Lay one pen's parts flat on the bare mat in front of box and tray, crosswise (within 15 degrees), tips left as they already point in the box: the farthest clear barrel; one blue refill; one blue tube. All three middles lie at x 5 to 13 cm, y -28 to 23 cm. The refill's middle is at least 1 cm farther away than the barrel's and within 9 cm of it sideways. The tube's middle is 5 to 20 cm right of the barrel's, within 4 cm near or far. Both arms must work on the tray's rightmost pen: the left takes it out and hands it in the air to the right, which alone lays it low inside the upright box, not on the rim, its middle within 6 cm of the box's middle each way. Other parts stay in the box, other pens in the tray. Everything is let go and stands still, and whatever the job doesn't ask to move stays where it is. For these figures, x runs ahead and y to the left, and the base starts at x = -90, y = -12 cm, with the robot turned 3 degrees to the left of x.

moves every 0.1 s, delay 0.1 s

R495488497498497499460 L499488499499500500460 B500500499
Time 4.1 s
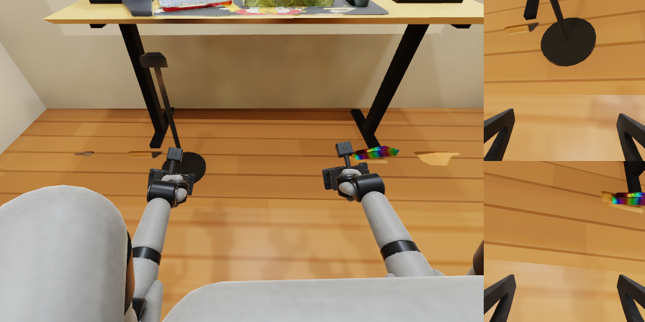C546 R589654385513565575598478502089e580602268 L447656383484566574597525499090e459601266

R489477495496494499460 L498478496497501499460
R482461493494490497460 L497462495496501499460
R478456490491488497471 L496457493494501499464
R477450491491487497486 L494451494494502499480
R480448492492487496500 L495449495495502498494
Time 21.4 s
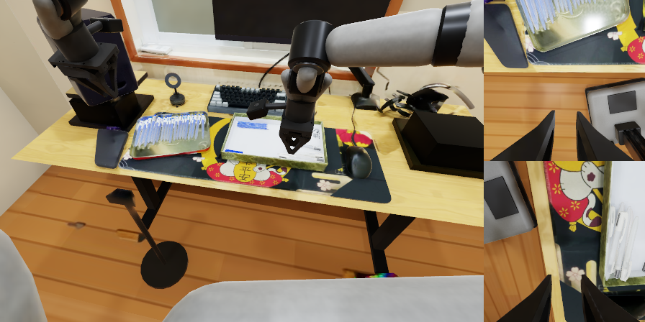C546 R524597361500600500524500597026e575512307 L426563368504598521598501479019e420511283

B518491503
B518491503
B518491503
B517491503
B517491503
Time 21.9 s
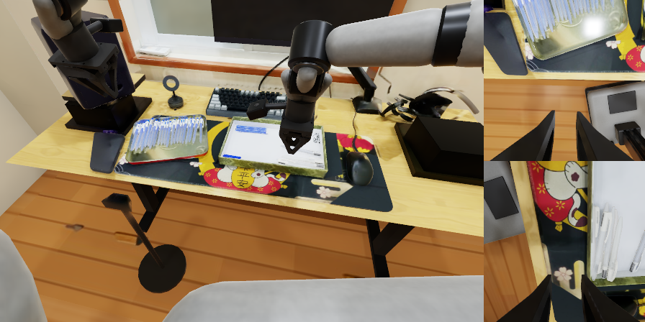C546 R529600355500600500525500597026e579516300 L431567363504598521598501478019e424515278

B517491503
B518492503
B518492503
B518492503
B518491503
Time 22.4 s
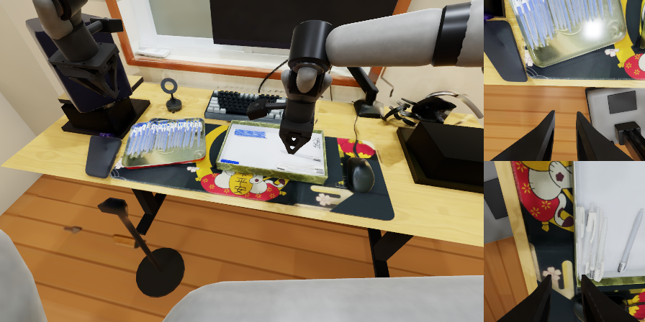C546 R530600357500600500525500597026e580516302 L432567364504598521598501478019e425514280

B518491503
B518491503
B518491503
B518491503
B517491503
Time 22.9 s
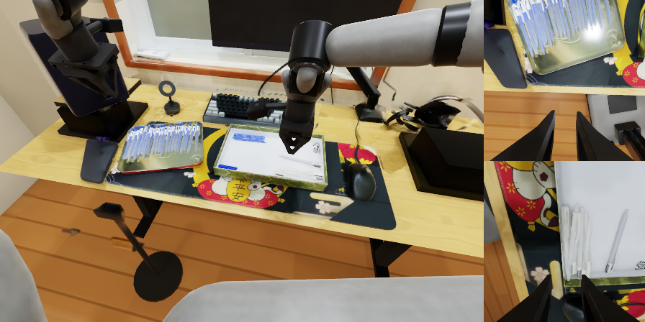C546 R531599358500600500526500597026e580514303 L432566366504598521597501477019e425513282

B517491503
B517491503
B518491503
B518491504
B518491503
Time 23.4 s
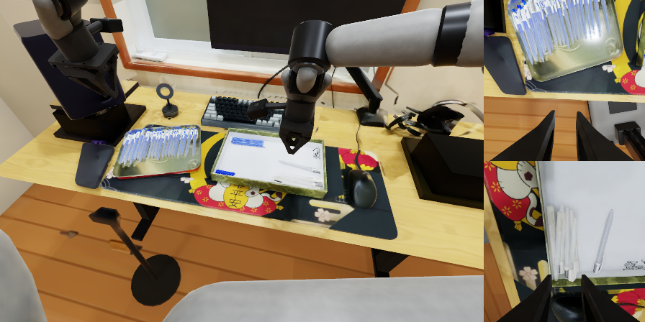C546 R531600356500600500526500597026e580516301 L433567365504598521597501477019e425515281

B518491503
B518491503
B513494502
B508496501
hold
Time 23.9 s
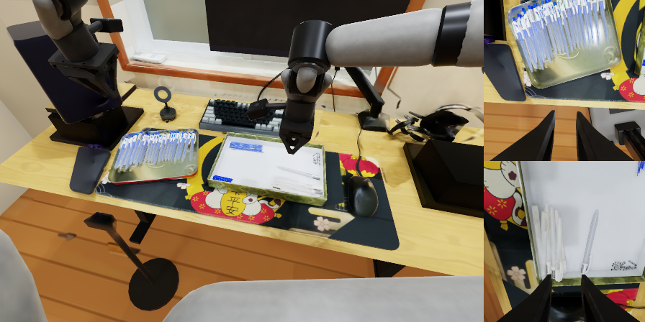C547 R528597356500600500525500597026e578513301 L430564363504598521598501478019e423511279

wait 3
B506499500
B511499500
B515499500
B518499500
B519500501
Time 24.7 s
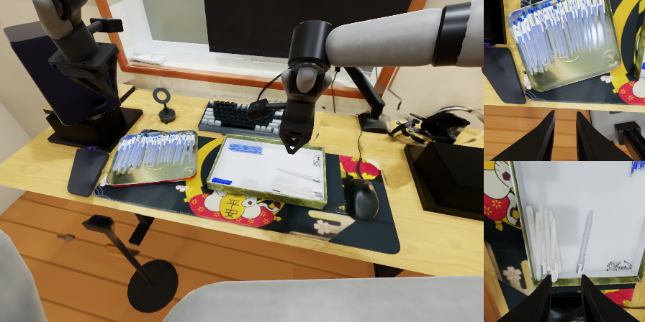C546 R528602356500600500525500597026e578517301 L430568364504598521598501478019e423516280

B519500501
B519500500
B514500500
B509501500
hold
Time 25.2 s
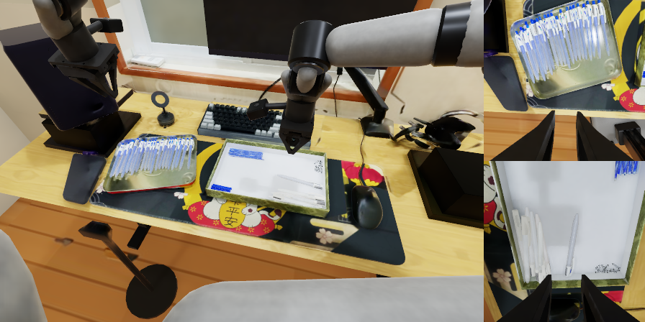C547 R530600354500600500525500597026e580516299 L432567362504598521598501478019e425515277

hold
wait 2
R504507500500501501500
R508514500500503501500
R514526499500505500500
R518531498499507500500
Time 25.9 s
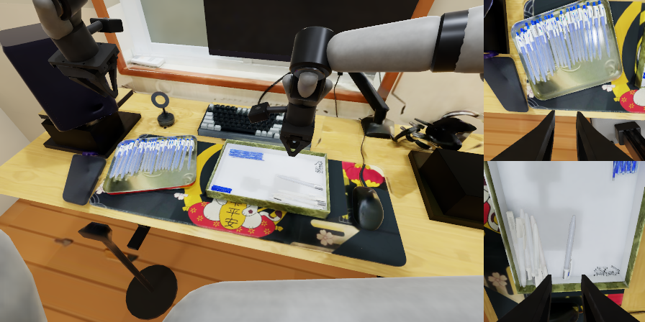C547 R532605354500600501527499596026e581519299 L432567361504598521598501478019e425515277

R515524499499506500500
R513520499500505500500
R509517500500504500500
R509518499499504501500
R508516499499504501500
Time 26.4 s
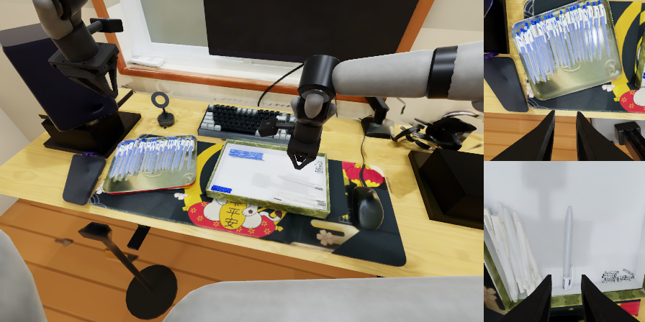C547 R538617353500600500534500594026e584526300 L432567361504598521598501478019e425515277

R506512501
R503509501
R502507501
R502507501
R502507501
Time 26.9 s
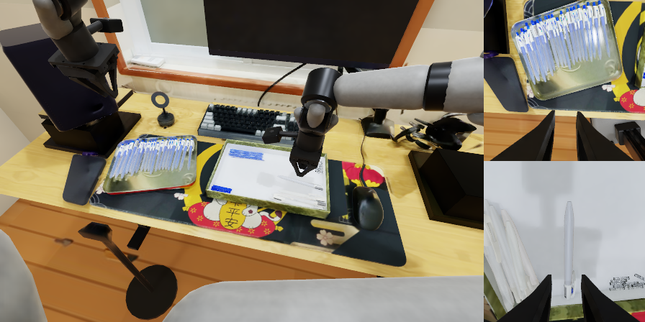C547 R539621353499600500536501593026e585530300 L432567361504598521598501478019e425515277

R502508501
R502507502
R502504502
hold
hold
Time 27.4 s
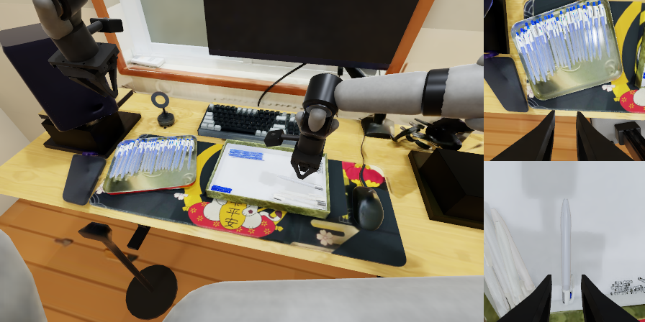C547 R540624353499600499537501593026e585531300 L432567361504598521598501478019e425515277

hold
hold
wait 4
R499506500
R498513500
R497515498
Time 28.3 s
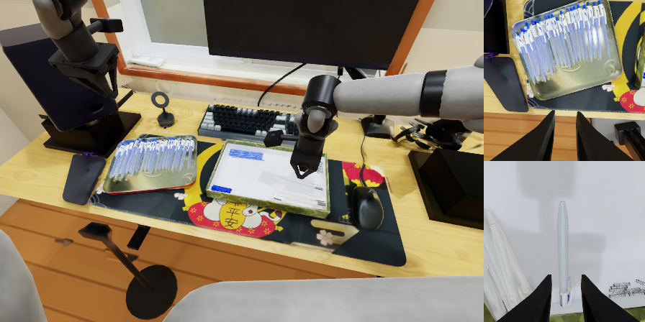C547 R540626354499600501537500593026e585533301 L432567361504598521598501478019e425515277

R497512498
R499505499
R500504500
R500505500
R500507500
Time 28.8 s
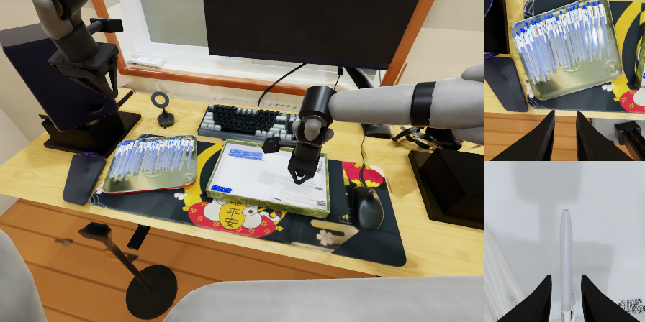C547 R540630354499600500537500593026e584536301 L432567361504598521598501478019e425515277

R500508499
R500507499
R500505499
hold
hold
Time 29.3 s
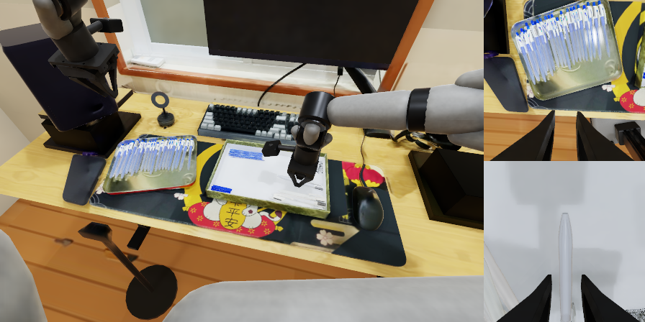C547 R540633354499600500537500593026e584537302 L432567361504598521598501478019e425515277

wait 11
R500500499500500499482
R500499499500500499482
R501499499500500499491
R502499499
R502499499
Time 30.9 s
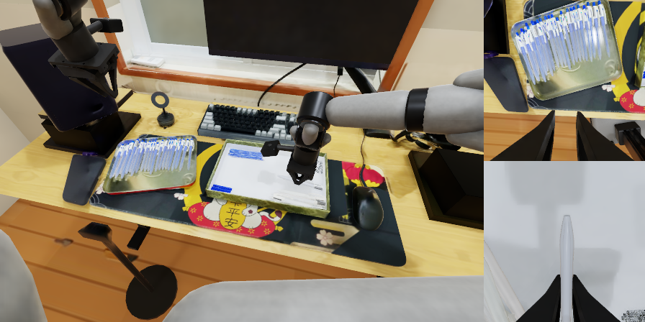C547 R539633354499600501537500593010e583537302 L432567361504598521598501478019e425515277

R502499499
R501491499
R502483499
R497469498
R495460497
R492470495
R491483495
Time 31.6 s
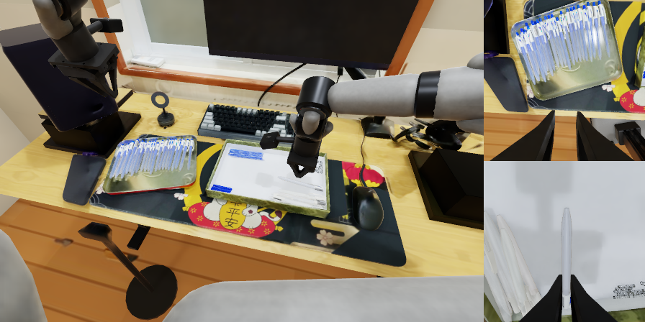C547 R538622353501600501536498593006e584532301 L432567361504598521598501478019e425515277

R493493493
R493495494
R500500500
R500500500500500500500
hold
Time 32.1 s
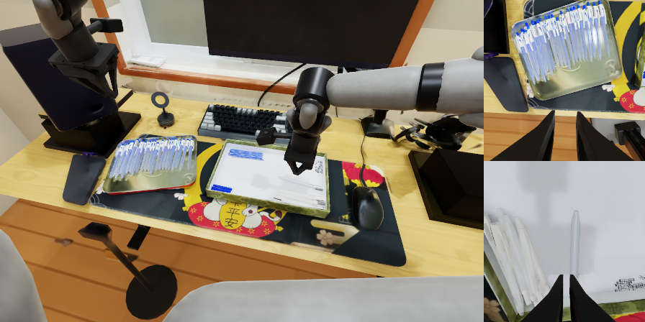C547 R536620352501600501536498593006e584530301 L432567361504598521598501478019e425515277

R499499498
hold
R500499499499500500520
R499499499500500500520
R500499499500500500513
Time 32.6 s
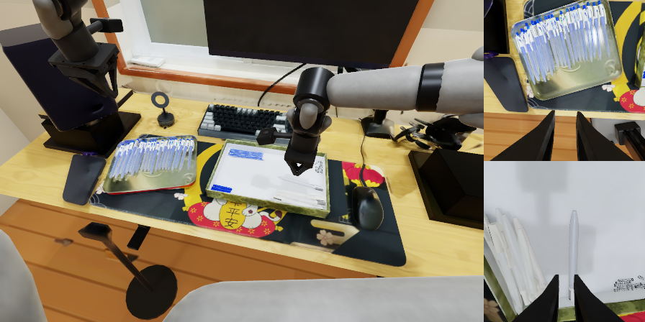C547 R536620351501600501536498593018e584530301 L432567361504598521598501478019e425515277

hold
hold
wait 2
R503507501
R507515503499500501500
R509521502
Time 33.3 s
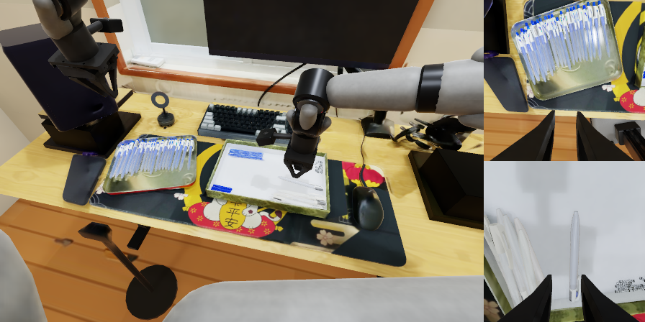C547 R536621352500600501536499593025e584531301 L432567361504598521598501478019e425515277

R508520501
R504515500
R503512502
R502509502
R501506501
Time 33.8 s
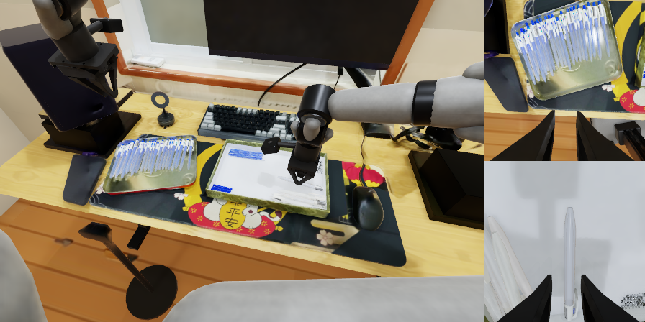C547 R539629352500600500537500593025e584535301 L432567361504598521598501478019e425515277

R500506501
R500508501
R500509500
R501508500
R501505502
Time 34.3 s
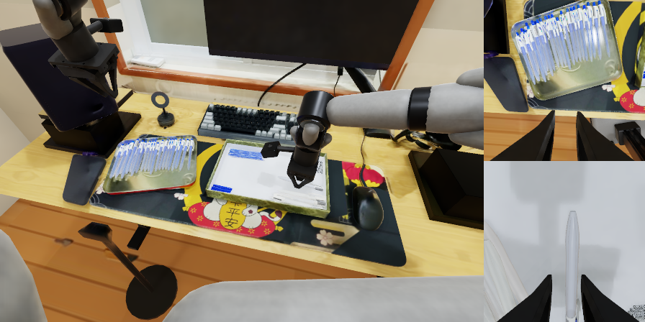C547 R539632352500600499537501593025e584537301 L432567361504598521598501478019e425515277

R501502503
R501501503
R501501502
R501501502
R501501502
R501501502
R501501502
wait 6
R501500501500499500483
R501498501500499500483
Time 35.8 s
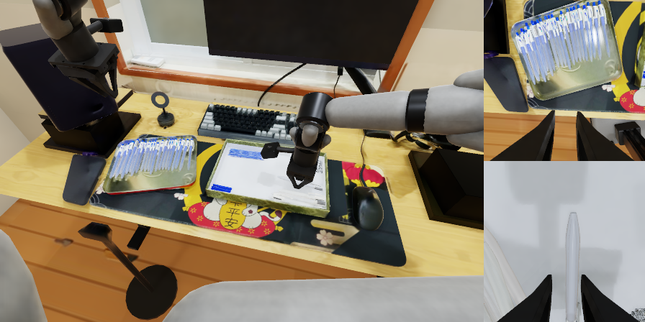C547 R539633352500600500536500593022e584537302 L432567361504598521598501478019e425515277

R501499499500500500490
R502498499
R501499499
hold
R500499498
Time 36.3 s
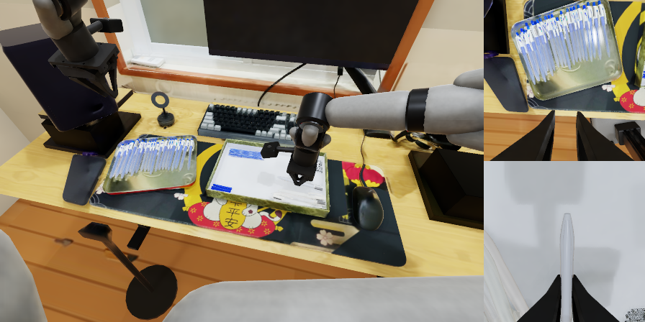C547 R539633353500600500536500593009e584537301 L432567361504598521598501478019e425515277

R501499498
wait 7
R500491500
R500483500
R498470501
R496462500
R492470498
R491482498
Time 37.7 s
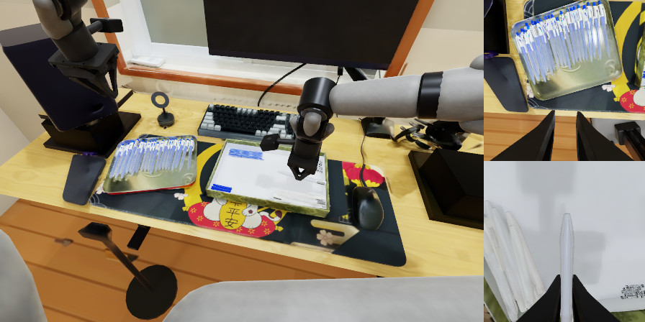C547 R538623351500600500535500593009e585532301 L432567361504598521598501478019e425515277

R493492496
R494495497
R494494499
R493493499
R492494498
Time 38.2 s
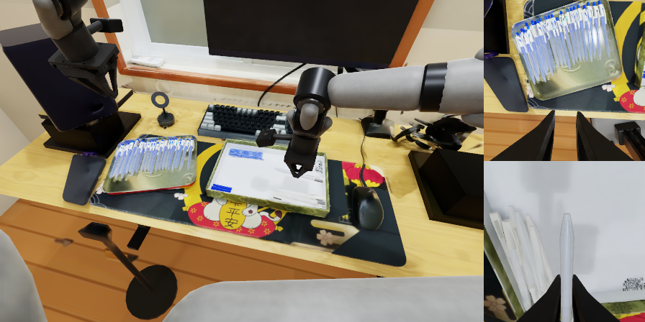C547 R535619349500600499536501593009e585530300 L432567361504598521598501478019e425515277

R493494499
R495496500
R496497501
R497498501
R497498501
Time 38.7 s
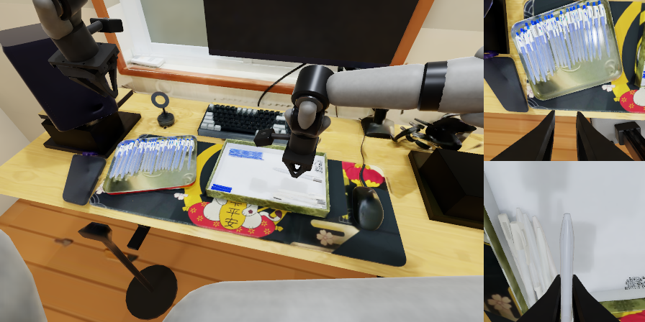C547 R534618348500600500536500593009e585530301 L432567361504598521598501478019e425515277

R497498501
R497498501
R497498501
R498499501
hold
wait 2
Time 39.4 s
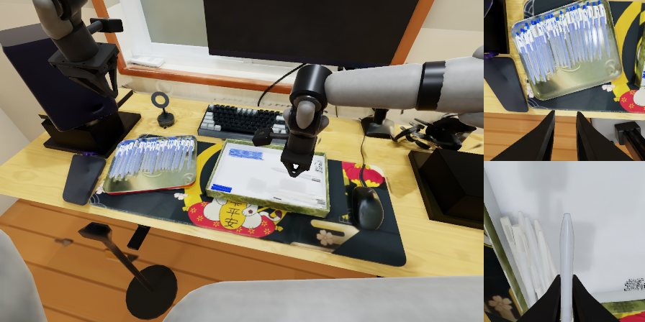C547 R533618348500600500536500593009e584531301 L432567361504598521598501478019e425515277

R492499495
R483499490500498500500
R471500482500497501500
R467500479500496501500
R471500481499497501500e486503506
R472500481499497500500e483499506
